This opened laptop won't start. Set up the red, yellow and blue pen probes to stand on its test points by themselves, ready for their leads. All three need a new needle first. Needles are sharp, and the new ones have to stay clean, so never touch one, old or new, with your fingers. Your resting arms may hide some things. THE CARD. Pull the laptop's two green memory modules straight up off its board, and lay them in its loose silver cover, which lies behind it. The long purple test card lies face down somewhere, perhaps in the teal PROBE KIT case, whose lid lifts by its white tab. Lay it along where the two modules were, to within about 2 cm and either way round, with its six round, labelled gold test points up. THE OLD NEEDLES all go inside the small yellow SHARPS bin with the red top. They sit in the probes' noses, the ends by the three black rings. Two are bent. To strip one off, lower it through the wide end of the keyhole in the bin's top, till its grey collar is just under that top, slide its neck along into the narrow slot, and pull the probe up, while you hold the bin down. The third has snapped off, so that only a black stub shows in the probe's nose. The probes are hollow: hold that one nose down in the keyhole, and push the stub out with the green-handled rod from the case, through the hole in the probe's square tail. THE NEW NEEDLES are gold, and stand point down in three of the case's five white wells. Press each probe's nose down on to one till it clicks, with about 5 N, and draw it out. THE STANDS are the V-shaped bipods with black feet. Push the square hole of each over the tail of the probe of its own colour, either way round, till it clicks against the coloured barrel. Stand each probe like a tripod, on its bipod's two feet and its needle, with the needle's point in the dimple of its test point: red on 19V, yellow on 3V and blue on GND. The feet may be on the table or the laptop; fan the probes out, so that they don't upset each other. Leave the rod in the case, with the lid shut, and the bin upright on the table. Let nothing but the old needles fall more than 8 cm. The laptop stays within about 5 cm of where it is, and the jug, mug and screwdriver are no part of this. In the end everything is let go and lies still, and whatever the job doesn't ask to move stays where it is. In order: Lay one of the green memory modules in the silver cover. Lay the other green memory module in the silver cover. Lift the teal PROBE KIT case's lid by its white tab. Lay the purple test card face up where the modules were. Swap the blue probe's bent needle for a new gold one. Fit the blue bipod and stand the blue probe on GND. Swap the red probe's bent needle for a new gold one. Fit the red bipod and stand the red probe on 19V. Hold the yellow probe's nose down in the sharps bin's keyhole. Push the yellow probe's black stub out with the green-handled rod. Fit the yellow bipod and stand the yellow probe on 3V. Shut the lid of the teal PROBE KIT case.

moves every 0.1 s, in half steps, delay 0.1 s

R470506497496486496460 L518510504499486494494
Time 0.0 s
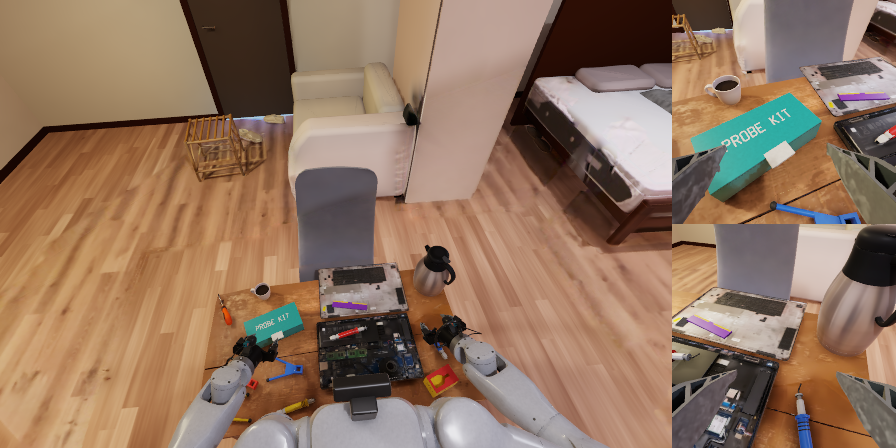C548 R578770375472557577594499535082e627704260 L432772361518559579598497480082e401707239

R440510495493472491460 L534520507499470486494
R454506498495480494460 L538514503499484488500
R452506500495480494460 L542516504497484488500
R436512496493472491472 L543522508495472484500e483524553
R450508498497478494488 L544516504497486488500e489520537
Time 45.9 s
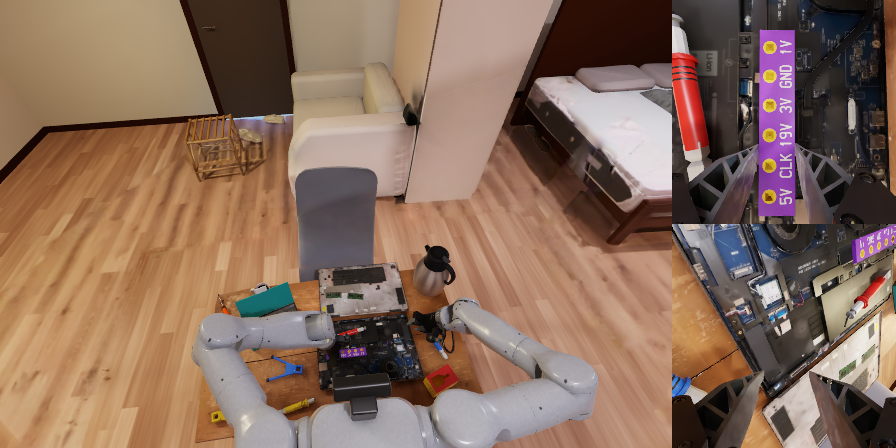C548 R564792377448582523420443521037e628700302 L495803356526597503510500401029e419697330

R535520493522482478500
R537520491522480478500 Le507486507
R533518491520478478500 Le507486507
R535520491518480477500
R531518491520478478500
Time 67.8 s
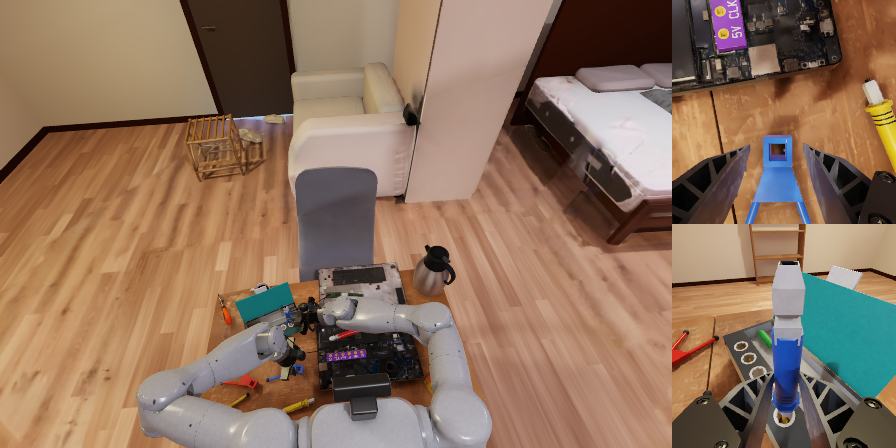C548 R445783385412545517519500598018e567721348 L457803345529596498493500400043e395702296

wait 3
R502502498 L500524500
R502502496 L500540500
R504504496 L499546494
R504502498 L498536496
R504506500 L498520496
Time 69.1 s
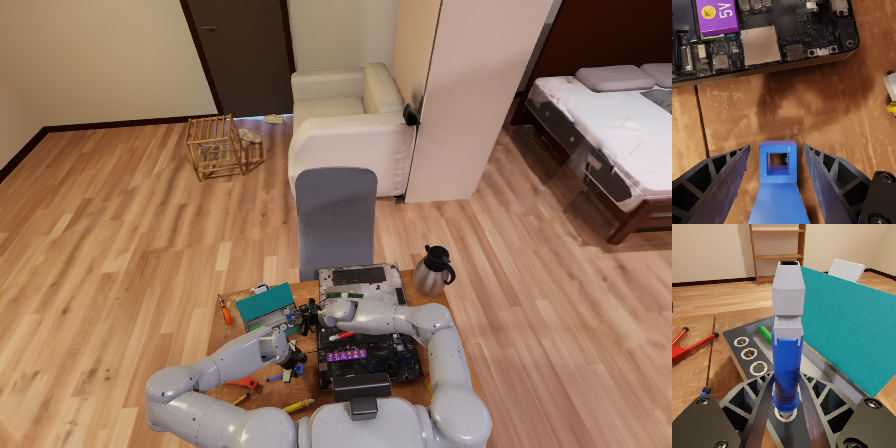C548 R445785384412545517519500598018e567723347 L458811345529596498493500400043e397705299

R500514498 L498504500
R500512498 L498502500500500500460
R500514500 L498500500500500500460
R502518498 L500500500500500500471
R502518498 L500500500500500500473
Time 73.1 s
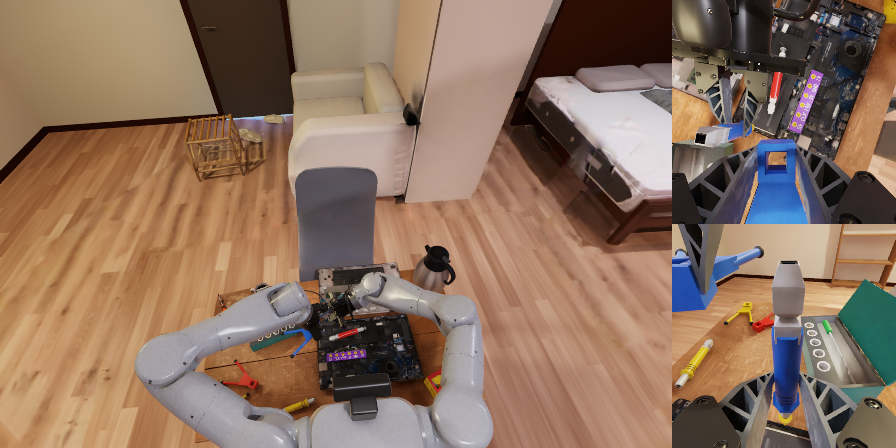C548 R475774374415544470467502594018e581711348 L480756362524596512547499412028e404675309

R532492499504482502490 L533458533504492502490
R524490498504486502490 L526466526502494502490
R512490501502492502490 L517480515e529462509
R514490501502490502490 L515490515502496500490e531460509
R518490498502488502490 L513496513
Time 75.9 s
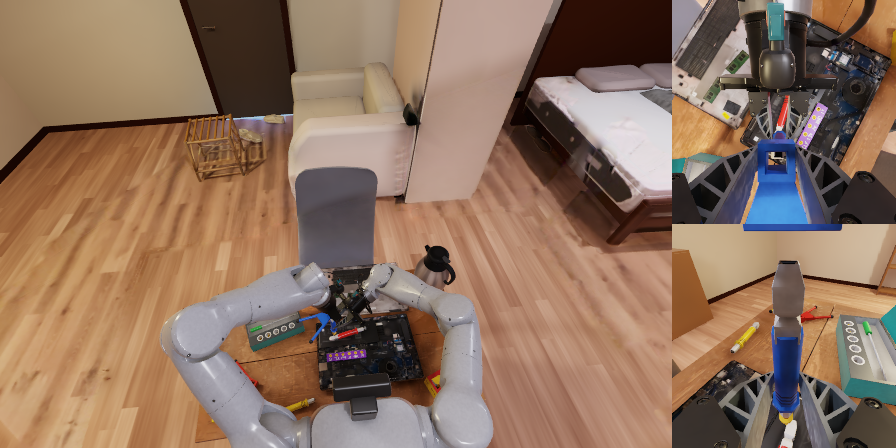C548 R489773370426544450444500583018e580711348 L492749372522597515556500417028e426651317

L498528498e522488506
L494526497
L496526496
L496526496
L496524496
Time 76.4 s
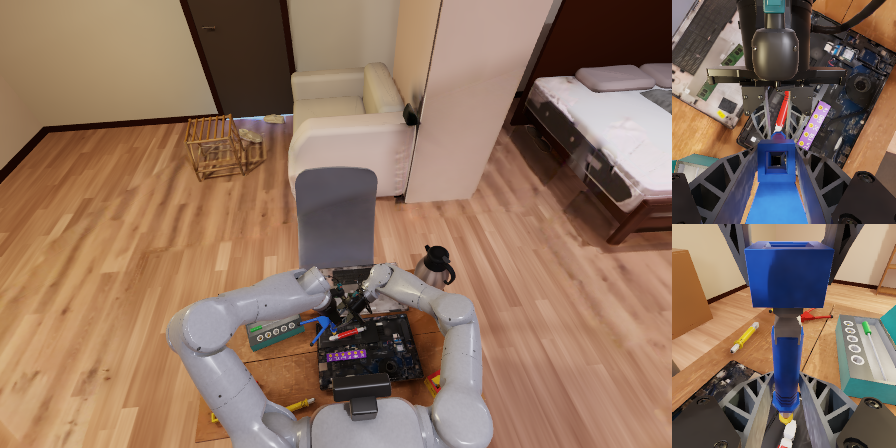C548 R489773370425544450444500583018e580711348 L492755372521597514557499418028e429651319

L496522496e512498505
L496514496e514492501
L494510497
L496512498
L496516498
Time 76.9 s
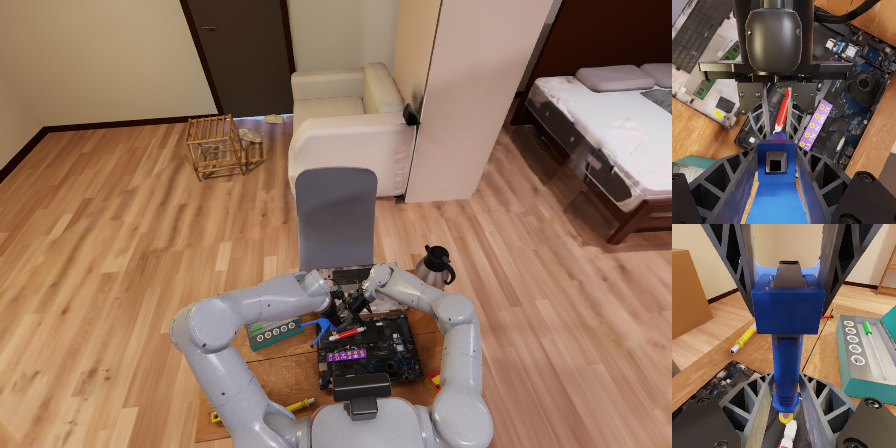C548 R489773370426544450444500583018e580711348 L491758372521597514557499418028e431651320

L496516498
L494514497
L496508498
L496508498
L494506497
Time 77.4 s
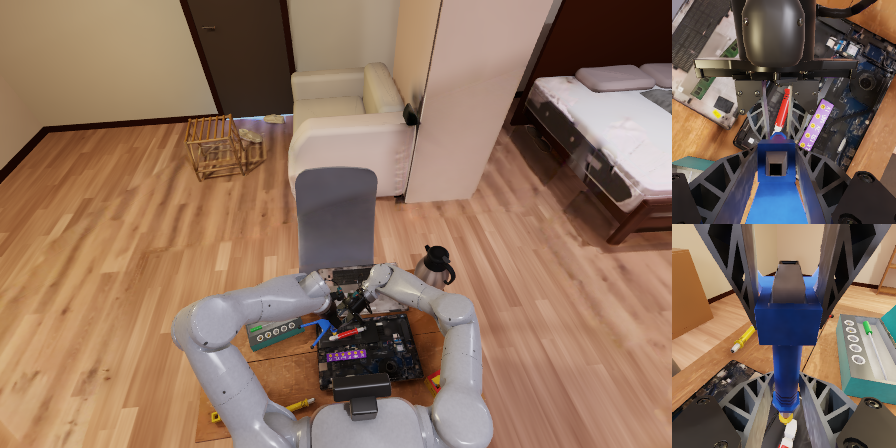C548 R489773370426544450444500583018e580711348 L492760372521597514557499417028e431652321

L494506497
L494506497
L494506497
L494506497
L494506497
L496506498
L496506498
L494506497
L494506497
L496506498
L498502500
L500498500
L500498500500500502517
L500500500500500500517
L500500500500500500514
R504508500
R504506500
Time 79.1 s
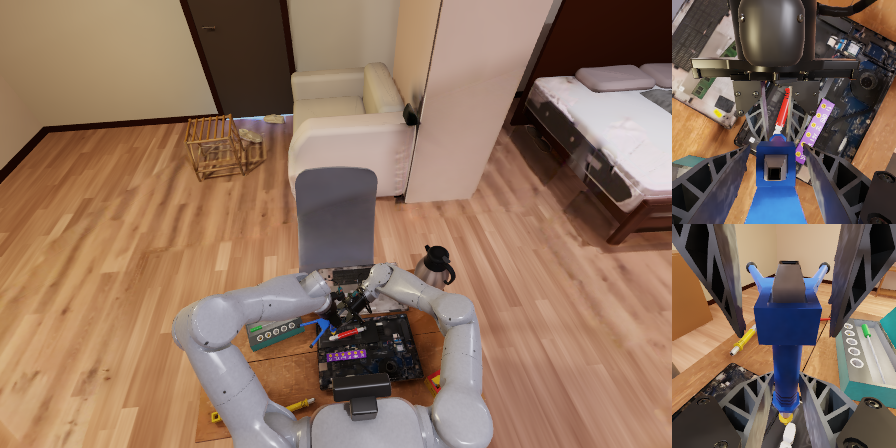C548 R489772370425543449444500583018e580711348 L491760372521597514557500418043e431651321

R502504500
hold
L500470500
L500440500
L504428504
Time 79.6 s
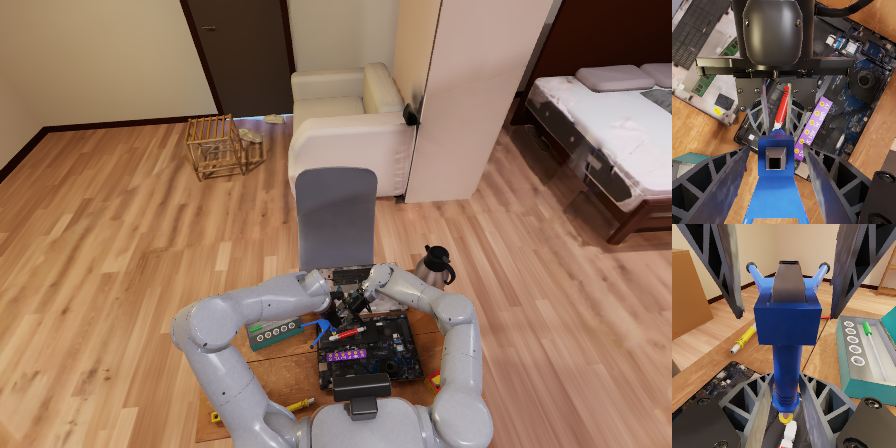C548 R489773370426544449444500583018e580711348 L491757371520597513556499417043e430650319

L476454496
L447476485
L453492482
R519504492506492497490 L457506482e480494470
R536508483515486493490 L446520479e475498470
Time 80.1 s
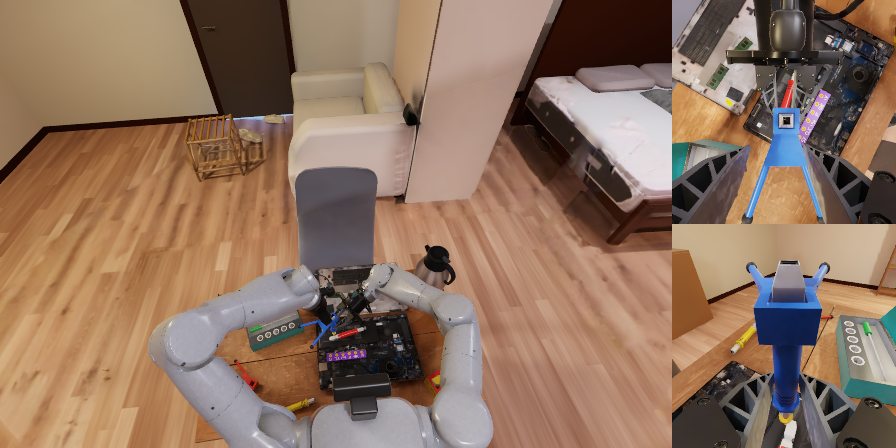C548 R490773370426545449443500582018e581710348 L483749369521597514556500417043e424648311

R542506480517484493490 L436526476
R542504480517484493490 L438526475
R542506480519484494490e524460498 L438526475
R540504479519484494490e522460496 L440526475
R540504479517484491490 L440526475
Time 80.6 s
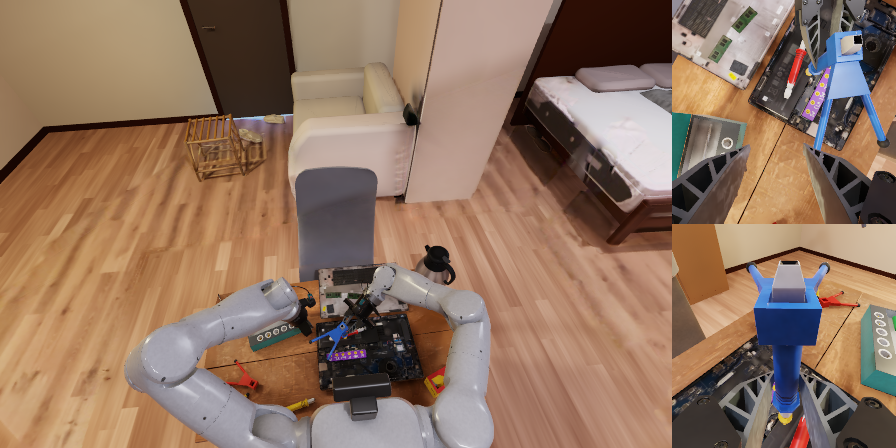C548 R500776364437557447431492572018e586704348 L467755363520597514556500417043e415650303

R536504479517484491490 L440524475
R536506479517484491490 L440524477
R538506475521482492490 L467514485
R541508469525478490490 L493504493
R537506465525476490490
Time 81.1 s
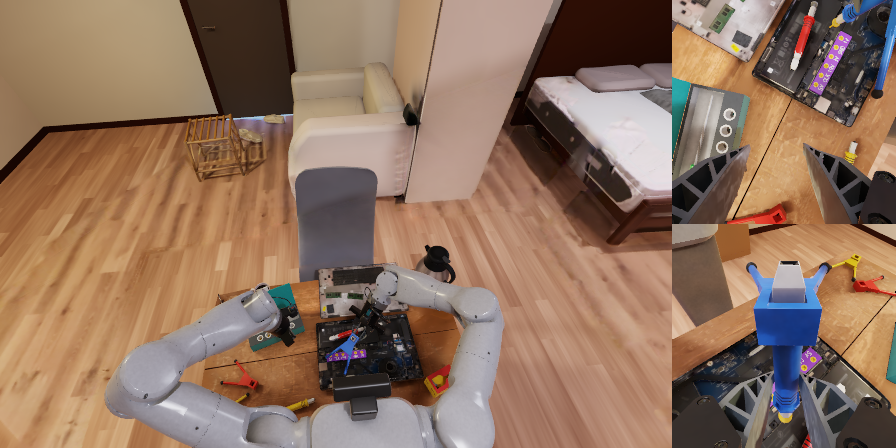C548 R510779358452572450420487558018e592697346 L455761358520597514557500418043e408654295

R533506465525476490490
R527508464525476488490
R521508464525476488490
R511508463525476490490
R507508460525476490490
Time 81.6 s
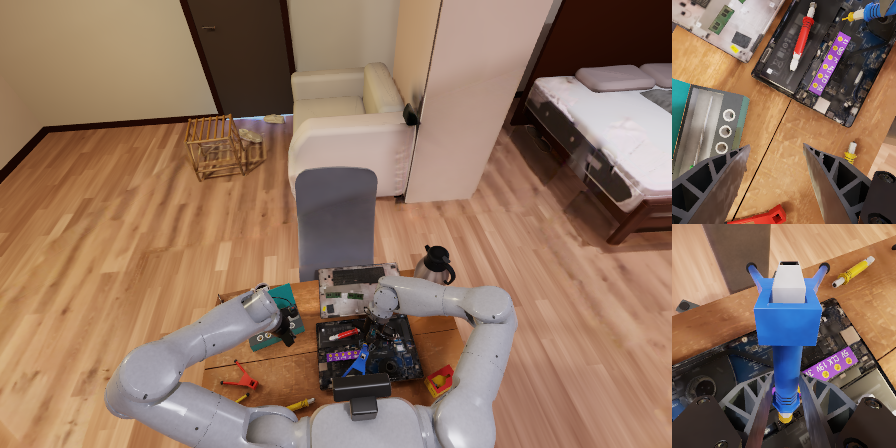C548 R517782350471587461408485535018e596690343 L455761358521597514557500418043e408654295

R502508458523476488490
R495510459523476488490
R489510459525474488490
R486510457525472488490
R482510454525472488490
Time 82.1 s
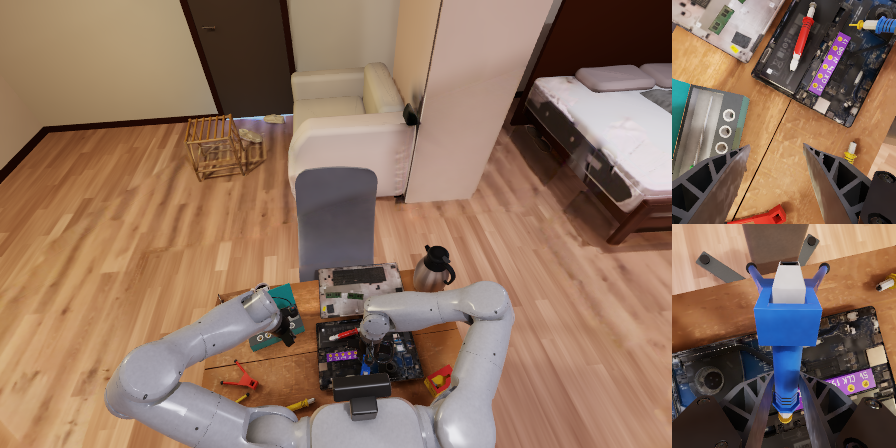C548 R517785341488597478401490513018e592686345 L455761358521597514557500417043e408654295

R480510454523474488490
R485524467517478489490
R487536483513484493490
R493538487508490495490
R495528490504492496490
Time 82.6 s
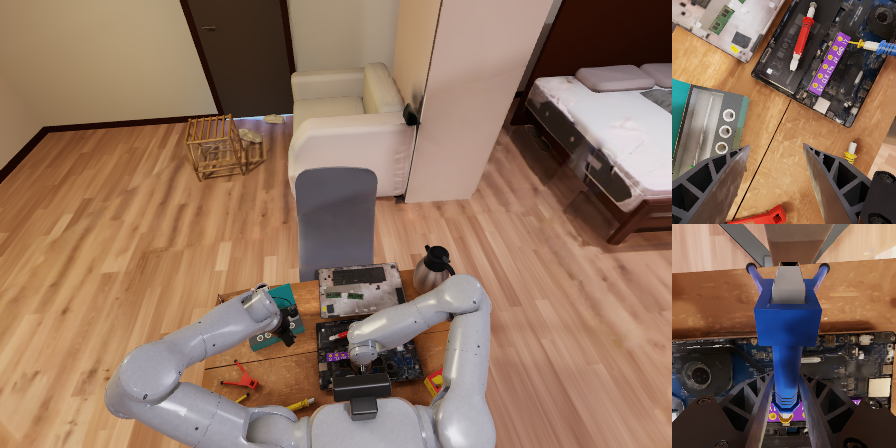C548 R513791335498600495400498494018e579685350 L455761358521597514557500418043e408654295

R496520500
R497514510
R499510512
R499506506
R500506504
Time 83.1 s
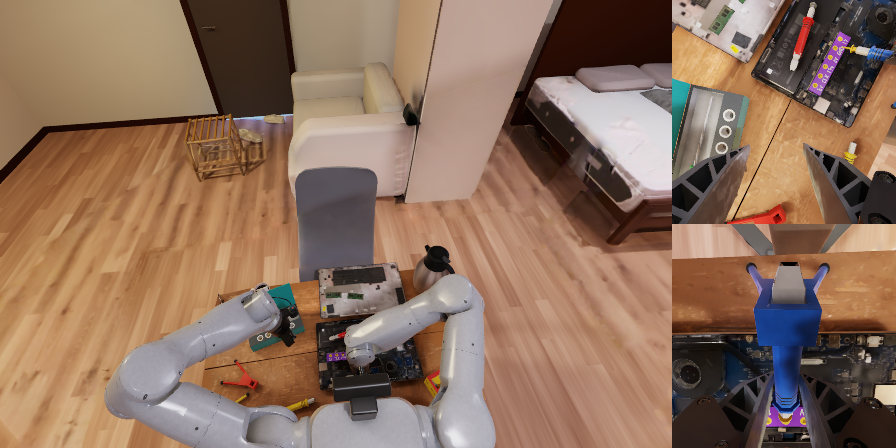C548 R512794336499600497400499492018e576687351 L455761358521597514557500418043e408654295

R499506506
R499506508
R499506508
R499508506
R500506502
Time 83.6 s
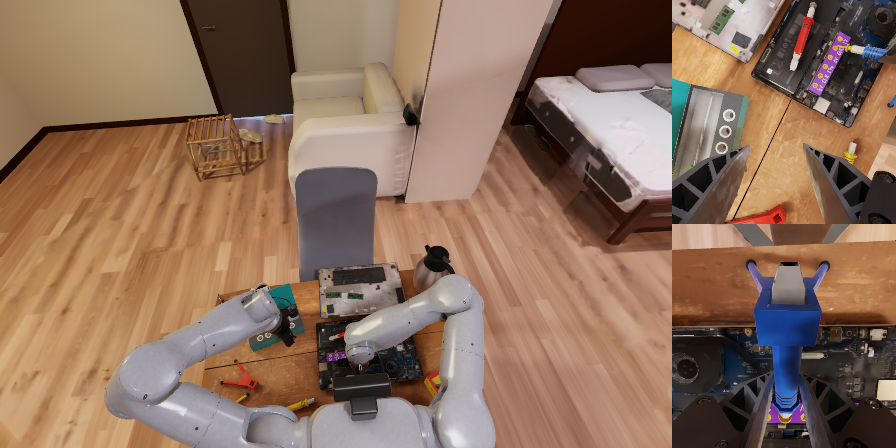C548 R512795338499600497400499492018e575687351 L455761358521597514557500418043e408654295

hold
hold
hold
R500504496496500500490
R500508496
R500510500494500499490
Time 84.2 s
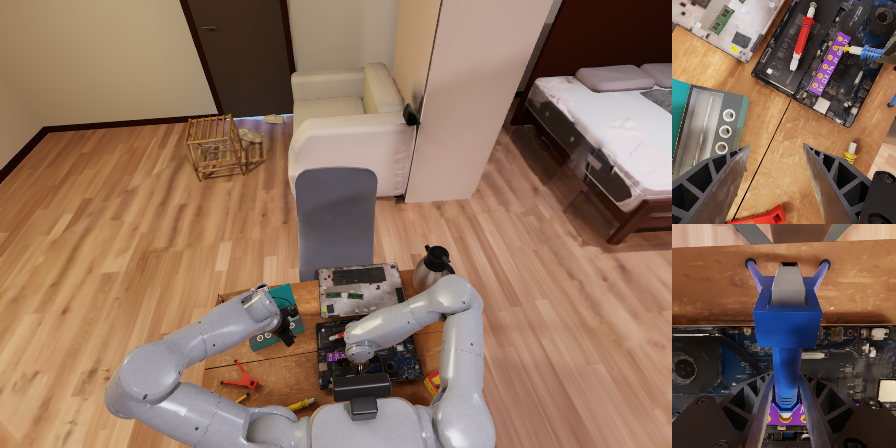C548 R512796339499600496400499492018e575688351 L455761358521597514557500418043e408654295

R500510500490500499490
R500506498492502499490
R500504498
R502502498498500500515
R502502498498500500515
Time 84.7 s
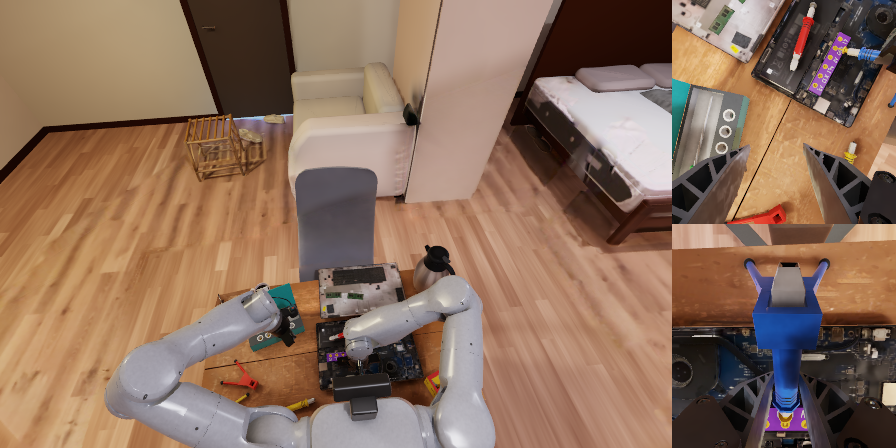C548 R512797339500600491400499492019e575689351 L455761358521597514557500418043e408654295

R502502498500500500512
hold
hold
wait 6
R500456502
R498410502
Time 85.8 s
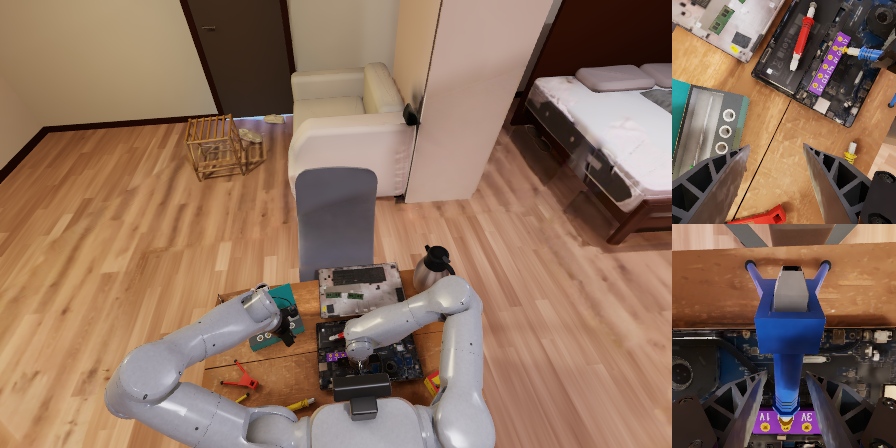C548 R513796338500600491400499492031e576688351 L455761358521597514557500418043e408654295

R494416505506514499505
R494444503510526497505
R496474496508532495500
R494488497508534495500
R494498497509534493500
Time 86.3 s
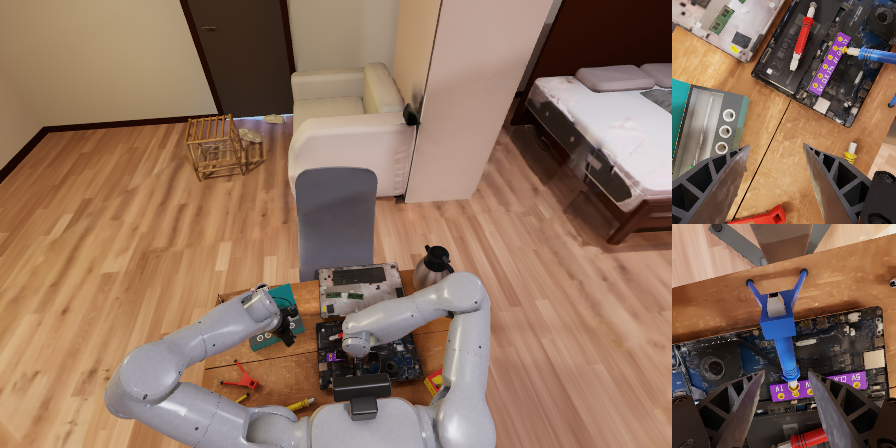C548 R512782338502600496401502513036e578681350 L455761358521597514557500418043e408654295

R494500497509534493500
R494504501506534495500
R493506507506534495500
R492510517508536495500
R490512523508536495500
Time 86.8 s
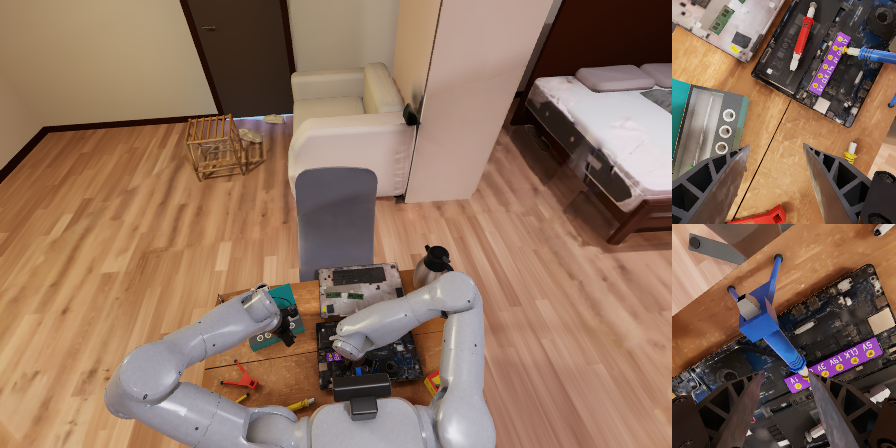C548 R511783340508600503411506545036e574683351 L455761358521597514557500418043e408654295

R489514531506536495500
R489518537506536495500
R488522547509536493500e467510505
R488524551509536493500e463510505
R489526559509536493500
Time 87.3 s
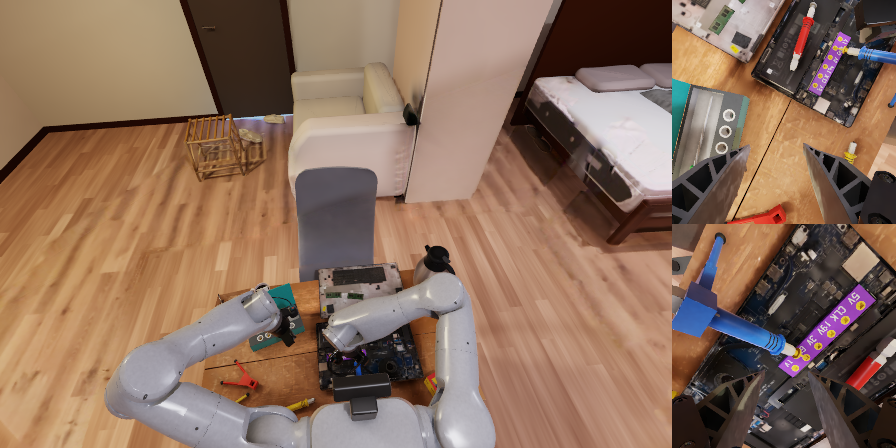C548 R509787351515599507432506573036e568687352 L455761358521597514557500418043e408654295

R489528561506536495500
R493520538504522496500
R491520535504518496500
R490522543504522496500e464506501
R492522545504524496500e462504501
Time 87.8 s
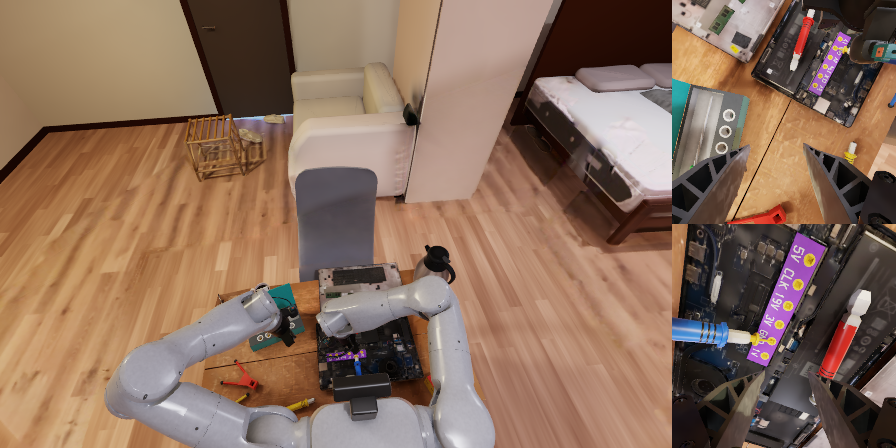C548 R507793364521597508453503588036e561691353 L455761358521597514557500418043e408654295

R494516542506518497500
R493514532504514496500
R494514520500510498500
R495510516500508498500
R497508512500508498500e476492498
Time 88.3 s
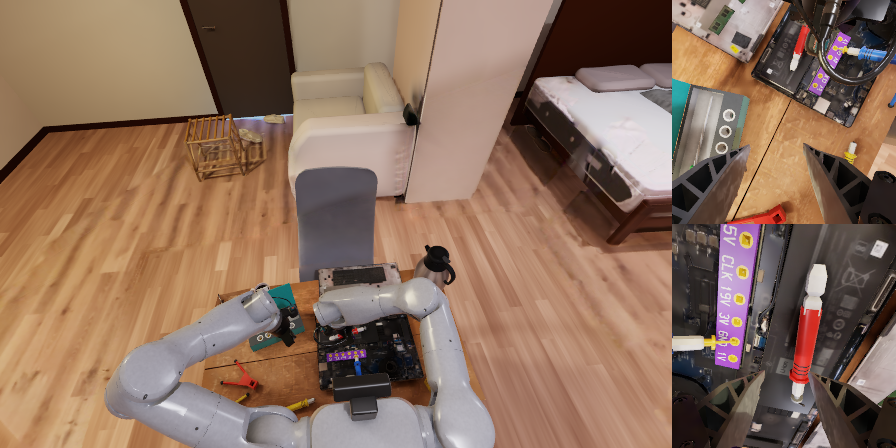C548 R506796373525597508466501594036e555693353 L455761358521597514557500418043e408654295

R495508510500506498500e476488498
R497502516504504498500
R495502512
R495504508500504500500
R495506508500506500500e480490496
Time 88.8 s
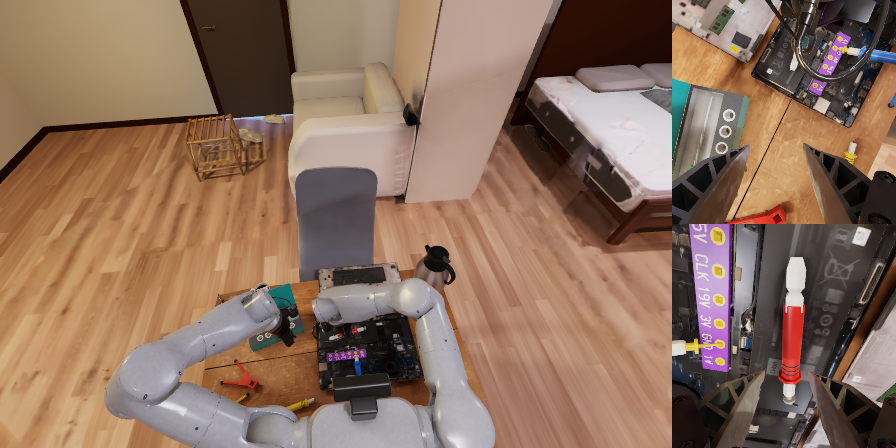C548 R506797376526596508471500596036e552692353 L455761358521597514557500418043e408654295

R498506504e478486496
R499498508
R498498502
hold
hold
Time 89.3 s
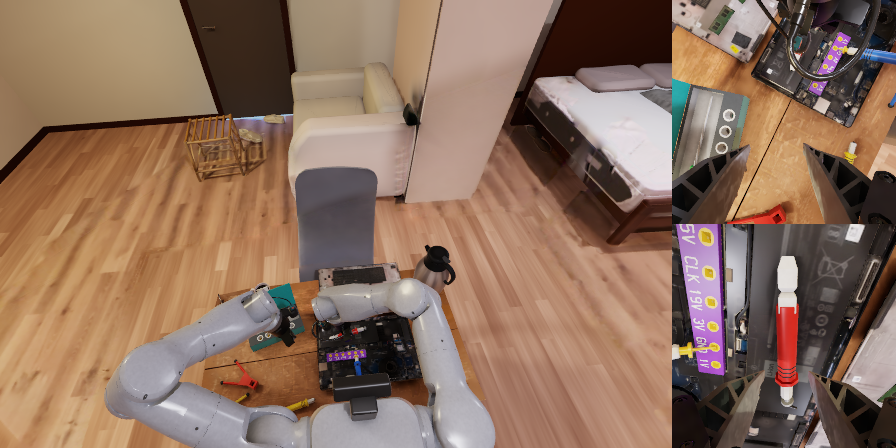C548 R506798376527596507473500596036e549691352 L455761358521597514557500418043e408654295

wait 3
R498512500
R500522502
R502526498
R502524496e482502496
R500520496e478496496
R502512504
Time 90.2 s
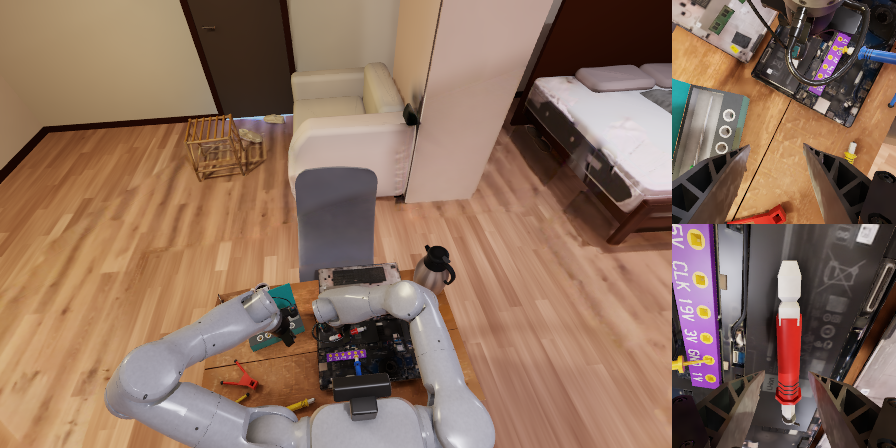C548 R505803376526596507473501596036e547693352 L455761358521597514557500418043e408654295

R502510504
R502512500
R502514498e482496496
R500512498e478492494
R502502504502498498464
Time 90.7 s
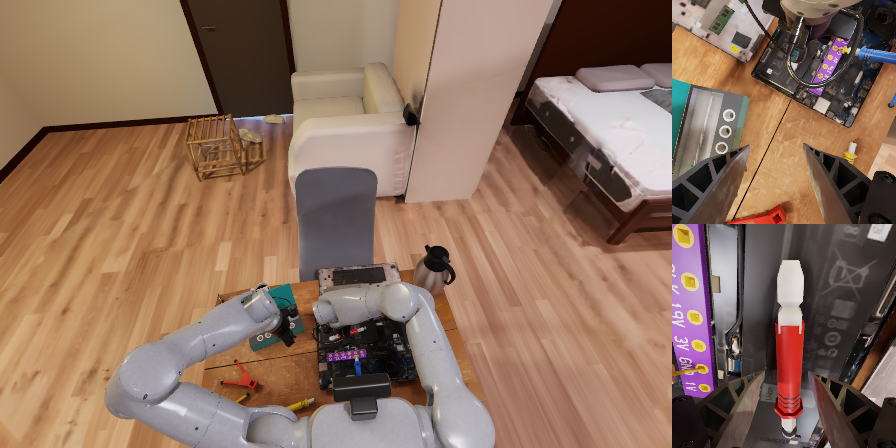C548 R505806376526596507473501596036e544693352 L455761358521597514557500418043e408654295

R502500502502498498464
R502500502500498498479
R502500500500500500483
R502500500500500500483
R502500500500500500483
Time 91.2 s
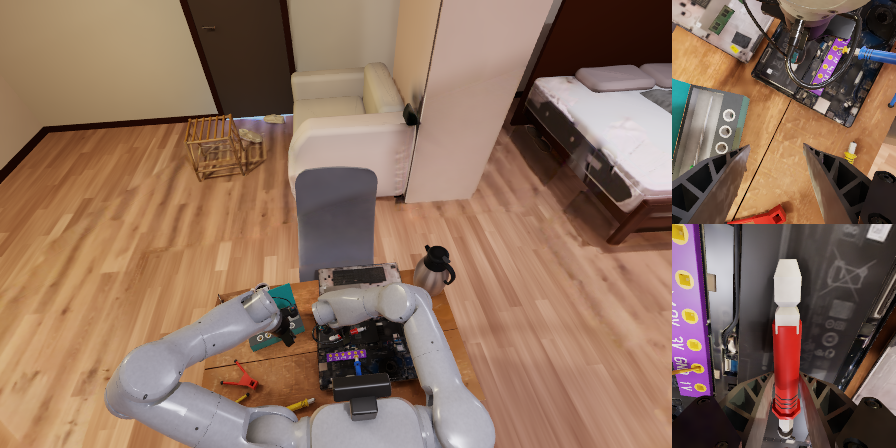C548 R505806376527596508472500596018e543692351 L455761358521597514557500418043e408654295

hold
hold
hold
hold
hold
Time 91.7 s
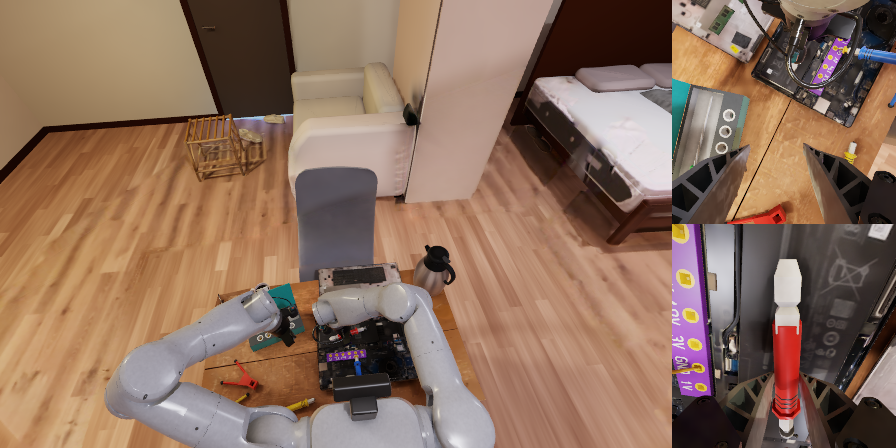C548 R505806376527596508472500596018e543692351 L455761358521597514557500418043e408654295

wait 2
R500476500
R500450500
R512436503501504510490
R528434502502508520490e572428500
R534444503502510518490e571432496
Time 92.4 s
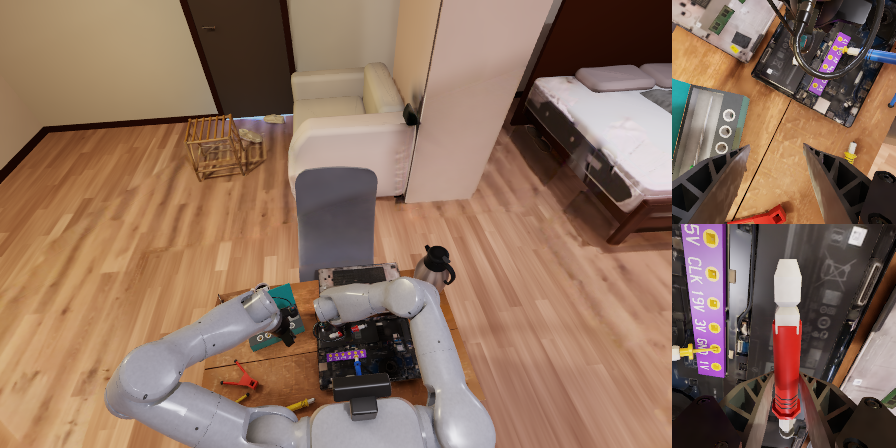C548 R507797376522597507473499596018e549685351 L455761358521597514557500418043e408654295

R538452507502508518490 L525502486502502496489
R536460499502508522490 L551506470505506492489
R540462499502510524490 L566506461505508492494
R524474498500508518490e552466484 L544502474503506494500
R526474498501508516490e548466480 L544504474503506494500e488516501
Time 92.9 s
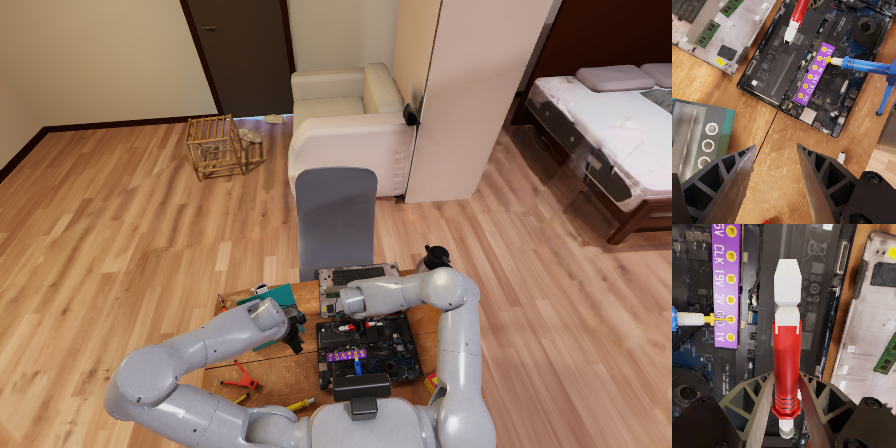C548 R515787376504600508480493598018e570674349 L464761353525596516554500416033e407655295

R534468499502506518490 L555506471505506492500
R540466499502510524490 L568508460503510490500
R528478500501508516490 L542506474503506494500
R528478496501508516490 L542508474503506494500
R531474493500508522490 L557508471503508492500
